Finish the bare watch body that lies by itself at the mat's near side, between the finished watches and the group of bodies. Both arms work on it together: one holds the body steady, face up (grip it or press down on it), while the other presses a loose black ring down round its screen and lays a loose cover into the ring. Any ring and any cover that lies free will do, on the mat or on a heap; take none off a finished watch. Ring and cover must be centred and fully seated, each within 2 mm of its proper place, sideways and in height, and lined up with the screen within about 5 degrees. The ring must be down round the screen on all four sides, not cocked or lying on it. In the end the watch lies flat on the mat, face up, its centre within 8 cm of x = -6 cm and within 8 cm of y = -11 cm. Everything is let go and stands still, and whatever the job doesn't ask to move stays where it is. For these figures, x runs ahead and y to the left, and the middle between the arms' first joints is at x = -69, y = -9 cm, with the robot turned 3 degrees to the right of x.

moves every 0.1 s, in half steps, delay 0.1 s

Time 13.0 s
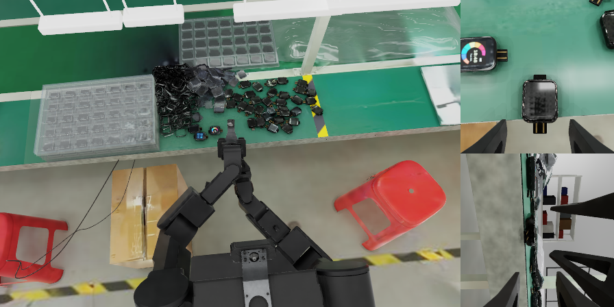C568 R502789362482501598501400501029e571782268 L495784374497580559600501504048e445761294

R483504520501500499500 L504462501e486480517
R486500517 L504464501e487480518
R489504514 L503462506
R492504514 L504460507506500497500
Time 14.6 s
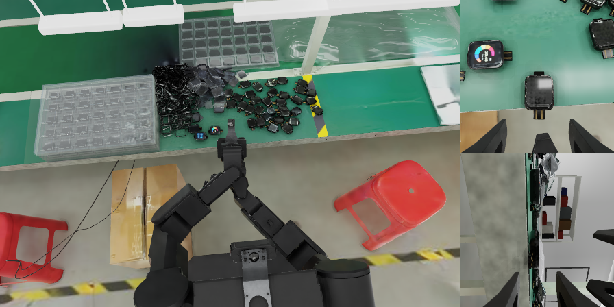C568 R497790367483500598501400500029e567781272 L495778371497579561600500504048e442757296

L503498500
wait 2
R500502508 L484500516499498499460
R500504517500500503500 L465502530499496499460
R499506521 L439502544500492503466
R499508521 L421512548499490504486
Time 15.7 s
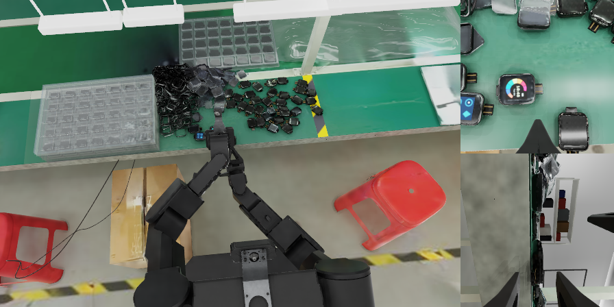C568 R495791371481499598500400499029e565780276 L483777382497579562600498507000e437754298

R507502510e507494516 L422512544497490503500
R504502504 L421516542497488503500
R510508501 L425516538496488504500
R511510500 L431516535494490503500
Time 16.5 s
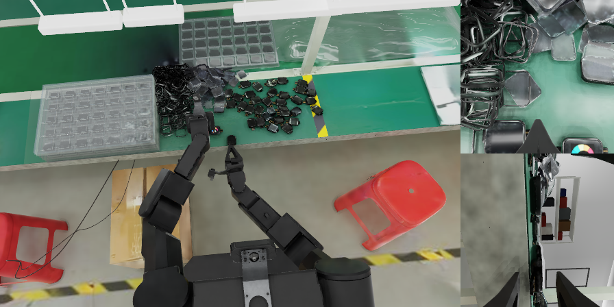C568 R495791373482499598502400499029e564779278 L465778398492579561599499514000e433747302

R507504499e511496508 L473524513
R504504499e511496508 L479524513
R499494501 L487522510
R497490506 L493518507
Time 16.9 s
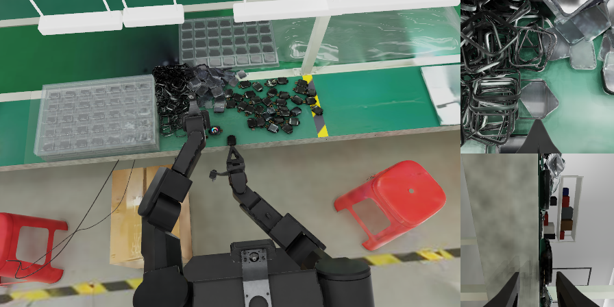C568 R496792372482500598501400501029e566779279 L460781400491579561599500515000e432746302

R497492503 L501518507
R499496501 L504518507
L504520507
L503516503
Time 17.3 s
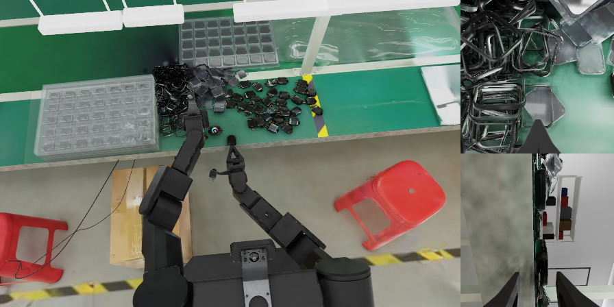C568 R496792373482500598502400500029e566779279 L459783402490579561599500516000e433746303

L503510500
L506506500
L506506500
L504506499
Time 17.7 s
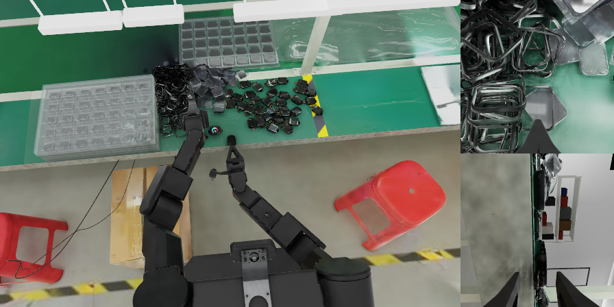C568 R496791373482500598502400500029e566779279 L459784402490579560599500516000e433746303

L504504499
hold
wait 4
L500512514
L499524530500504500500
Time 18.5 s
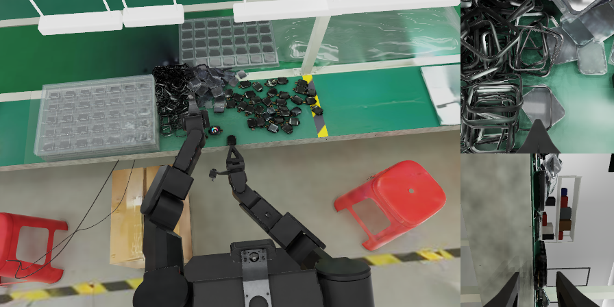C568 R496791373482500598502400500029e566779279 L459785403491579560599500516000e434746304

L497530525
L489530517
L497528506
L506522500
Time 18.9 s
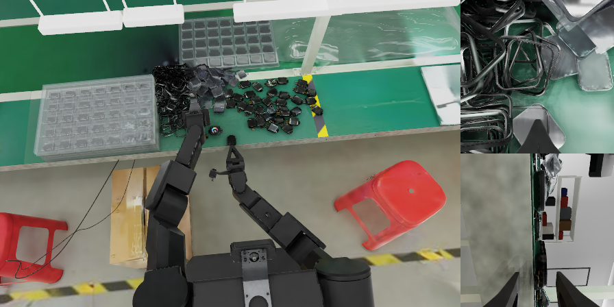C568 R496791373482500598502400500029e566779279 L459790407492579560599500514000e438743306

L517508503
L524508501
L528508500
L531508500
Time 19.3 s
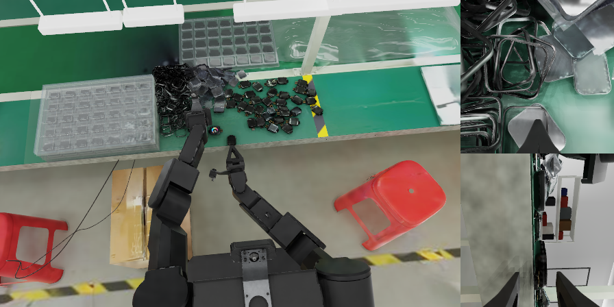C568 R496791373482500598502400500029e566779279 L462791409491579561599500515000e441743308

L528506500
L528506500
L514496497
L501486496
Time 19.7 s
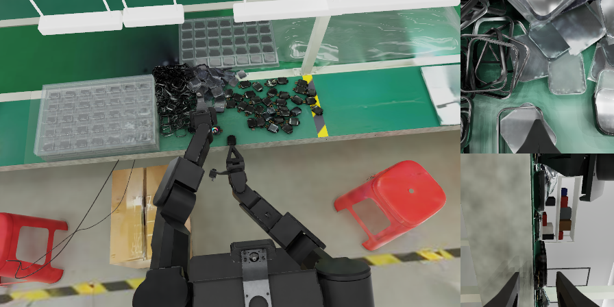C568 R496791373482500598502400500029e566779279 L466791409492579561599499515000e444742309

L489478486
L482472476
L473480473504500504500
L473494473
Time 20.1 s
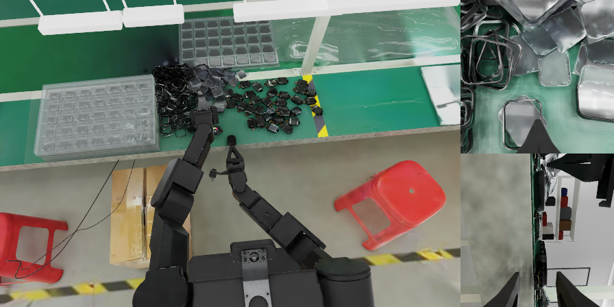C568 R496791373482500598502400500029e566779279 L467785406493580560599498515000e442743308

L484498484
L489498494
L486502497
L484502496
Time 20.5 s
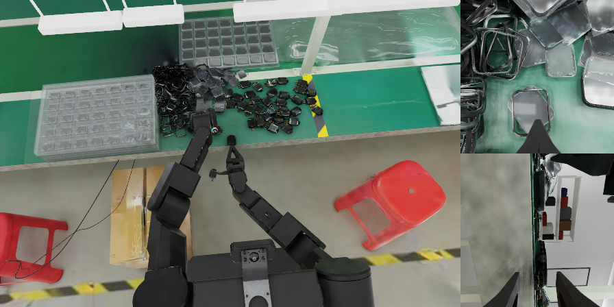C568 R496791373482500598502400500029e566779279 L467785404493580560599498514000e439745306

L484504496
L486506497
L492506497
L496504499
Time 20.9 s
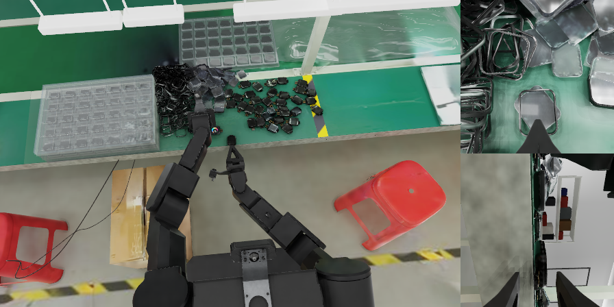C568 R496791373482500598502400500029e566779279 L465785404492579560599499515000e438745305

hold
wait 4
R500500500500500500470 L500508506500496500540
R500502497500500500470 L503514511500492500540
R500502497499500499485 L508518511497492500535
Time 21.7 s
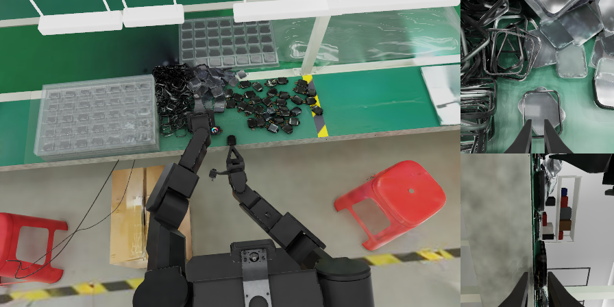C568 R496791373482500598502400500008e566779279 L463786404490579560599500516019e439745305

L523506511499498499514
L525494514
L517492517
L516498516
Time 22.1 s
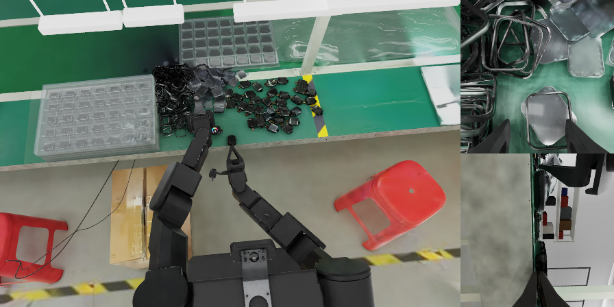C568 R496791373482500598502400500002e566779279 L463790405487580559598502519043e441745306

L518500513
L517502511
L517502508
Re506496506 L517502503
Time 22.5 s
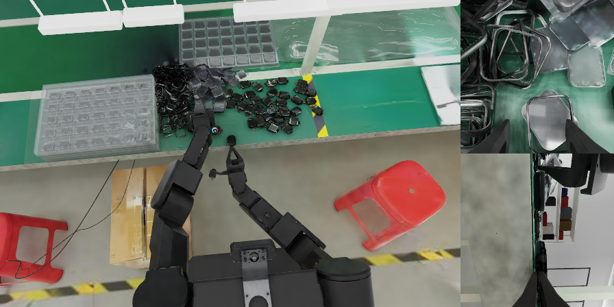C568 R496791373482500598501400500002e566779279 L463791407487579560598502519043e442744307

Re504496507 L518502501
L517500503
R504502504 L517498503
R504500504 L517500503
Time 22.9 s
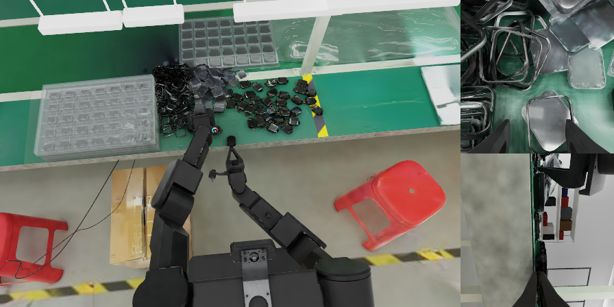C568 R495791372482500598502400500002e566778280 L463791407487579560598502519043e443744307

R504500504 L517500500
R504500504 L517500500
L516498501
L510496501
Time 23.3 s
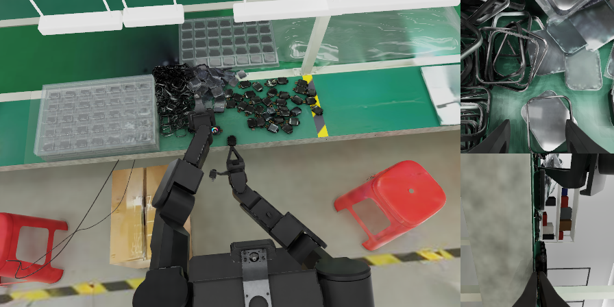C568 R496791372482500598501400500002e567778280 L464791407487579560598501519043e443743308

L506498500
hold
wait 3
L499498501500498500500
L493496501
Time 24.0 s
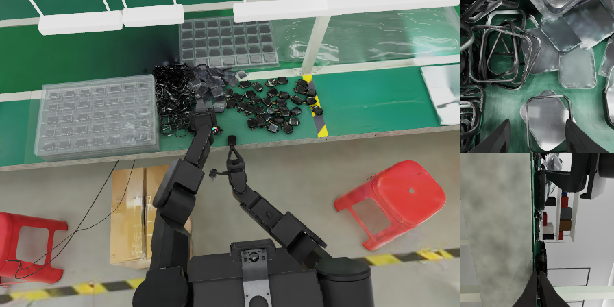C568 R496791373482500598501400500002e567778280 L465791407488579560598501519043e444744308

L496486499
L494476494
L496470490
L493470487
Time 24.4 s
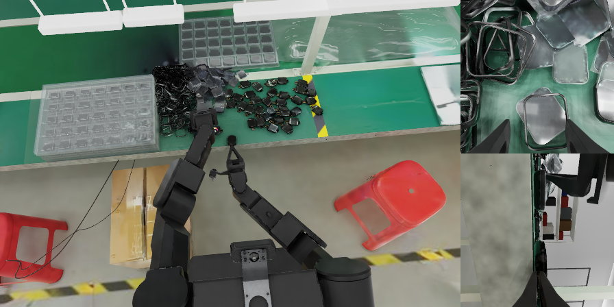C568 R496791373482500598501400500002e567778280 L466789406489581558598499520043e444743308

L480486486503500506500
L476494487503500506500
L476496493503498506500
L477498497503498506500
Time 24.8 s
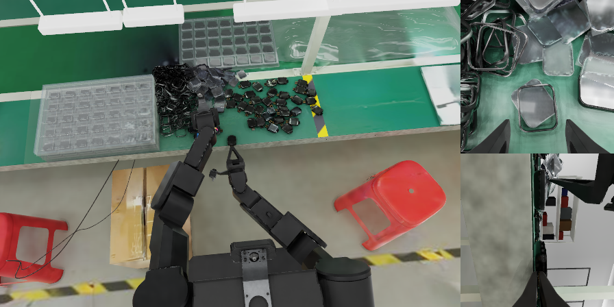C568 R496791373482500598501400500002e567778280 L468785404490580559598498519043e442745307

L476500499
L476500499
L476500499
L476500499
L482502499
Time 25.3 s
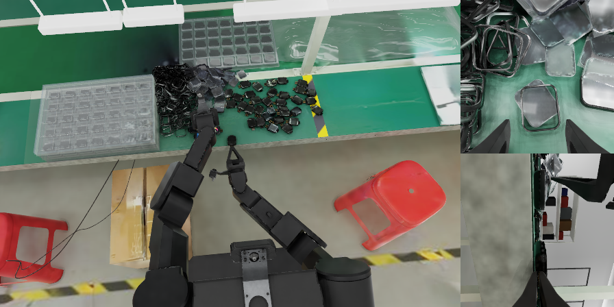C568 R496791373482500598501400500002e567778280 L467785404489580560598499519043e441745306

L490502499
hold
hold
hold
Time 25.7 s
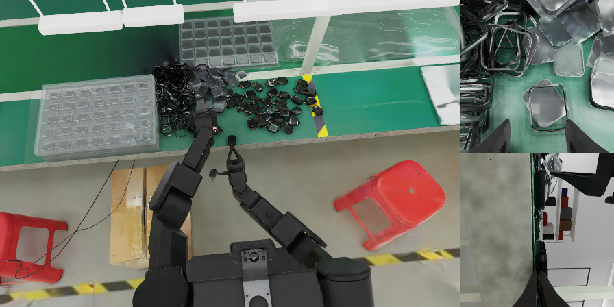C568 R496791373482500598501400500002e567778280 L466785404488579560598500520043e441745306

hold
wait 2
L507506510500494500500
L513510516501490499500
L521514516497490497500
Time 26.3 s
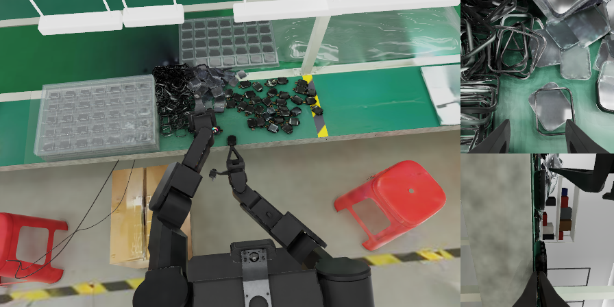C568 R496791373482500598501400500002e567778280 L464786404485579560597501523043e441745306

L530502518499494496500
L523496520
L516502516500496497500
L516508510
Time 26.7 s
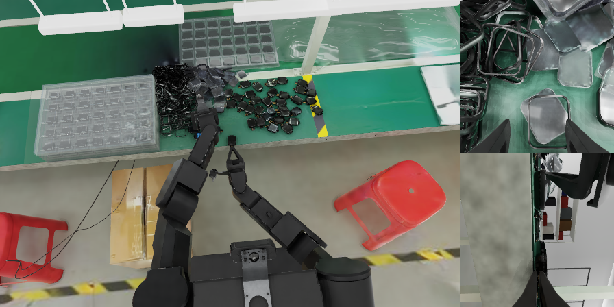C568 R496791373482500598501400500002e567778280 L465789407482579559596502527043e446744308

L521506510
L518504513
L517500508
L517500503
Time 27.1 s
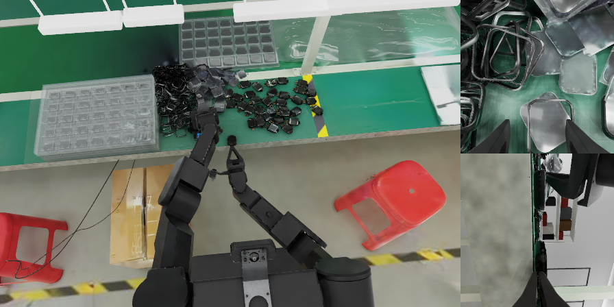C568 R496791373482500598501400500002e567778280 L465790408482578559596502527043e448743309

L517500503
L517500503
L517498503
L516498501
L516498501
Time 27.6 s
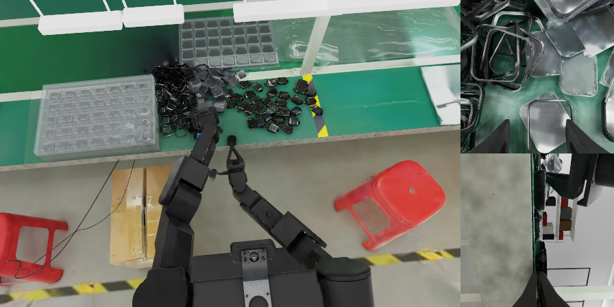C568 R496791373482500598501400500002e567778280 L465791408482579559596501528043e449742310

L513498501
L508498500
hold
hold
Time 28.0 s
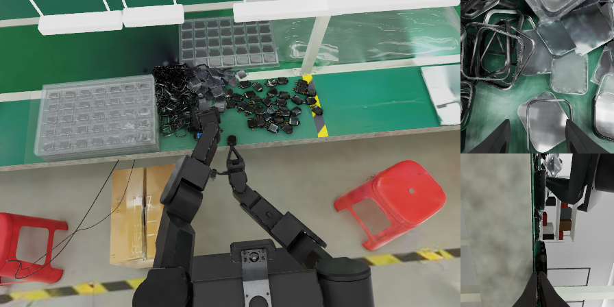C568 R496791373482500598501400500002e567778280 L467790408483579559596500528043e449742310

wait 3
L500488497
L497478494499498501500
L497472492
L496474487
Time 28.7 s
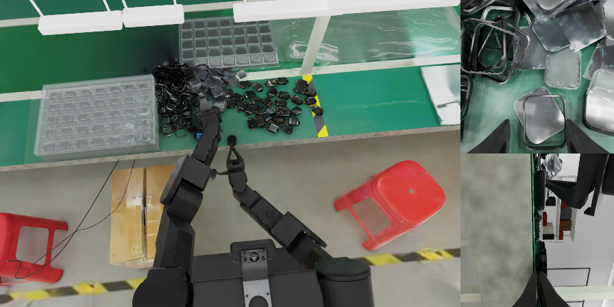C568 R496791373482500598501400500002e567778280 L469788407484581557596499529043e449742310

L490478487
L483494486
L480506489
L480506494
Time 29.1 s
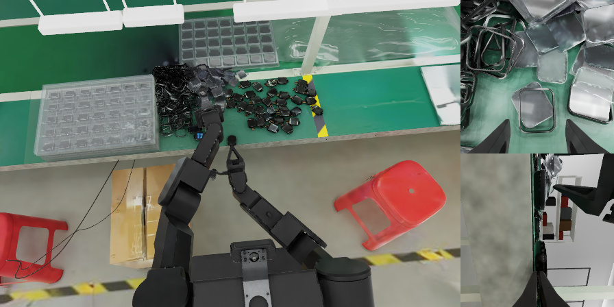C568 R496791373482500598501400500002e567778280 L471783406484580558596498528043e448743309

L479506496
L479508496
L484508496
L494504497
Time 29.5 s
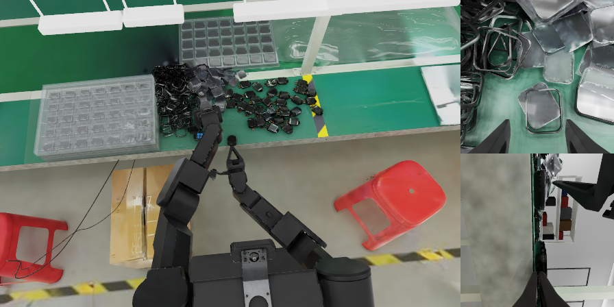C568 R496791373482500598501400500002e567778280 L469784405483579558596500528043e447743309

hold
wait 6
L504510507501498499500
L508516514503496497500
L514524511497494497500
